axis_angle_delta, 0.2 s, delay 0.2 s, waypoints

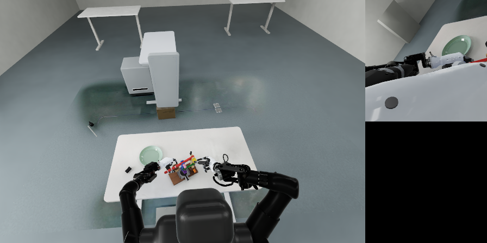R 389 -53 351, 48 85 -24, 54 -49 -68, 39, tips -27 113 187, -32 175 207, -38 125 157, -59 130 148, -79 136 140. L 482 88 67, -24 -66 -71, 94 -34 0, 55, tips 9 104 197, 10 191 202, 23 127 151, 45 133 146, 66 138 140. Camera -45 34 1238, 65 -2 -76, -5 -100 -2

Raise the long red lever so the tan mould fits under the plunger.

right position: -0.7 5.0 -4.0; rotation: 0.71 0.47 -0.53 16.7; gripper: 4.5; little: 0.0 0.0 0.0
left position: 0.0 0.0 -0.1; rotation: 0.12 0.11 -0.99 0.1; gripper: 0.9; thumb: 0.0 0.0 0.0
